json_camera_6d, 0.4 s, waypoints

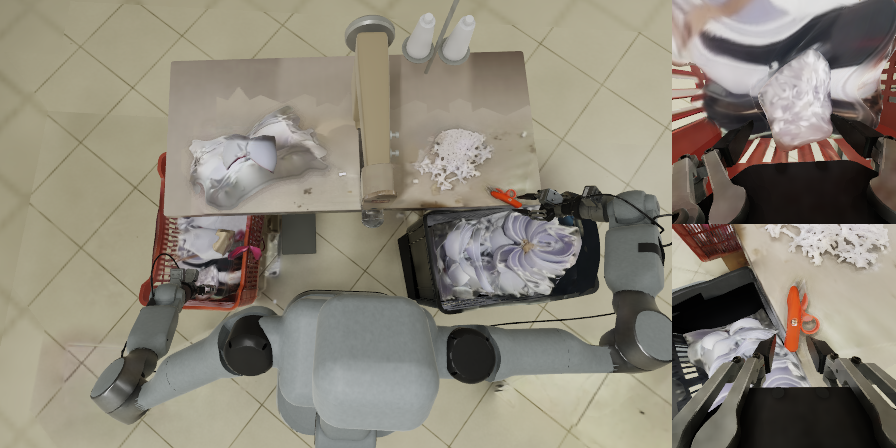R 575 -63 1147, -52 -10 85, 40 -90 14, 45. L -525 248 1428, 0 8 100, 100 3 0, 100. Camera 1138, 0 -16 -99
{"right": {"position": [0.575, -0.063, 1.147], "rotation": [-0.753, -0.416, -0.510, 0.402, -0.904, 0.143], "gripper": 0.045}, "left": {"position": [-0.525, 0.248, 1.428], "rotation": [0.033, -0.996, 0.078, 0.999, 0.033, -0.002], "gripper": 0.100}}

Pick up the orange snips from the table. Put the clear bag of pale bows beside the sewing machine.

{"right": {"position": [0.574, -0.062, 1.149], "rotation": [-0.752, -0.418, -0.510, 0.403, -0.903, 0.146], "gripper": 0.000}, "left": {"position": [-0.524, 0.248, 1.440], "rotation": [0.028, -0.997, 0.076, 1.000, 0.028, -0.003], "gripper": 0.050}}
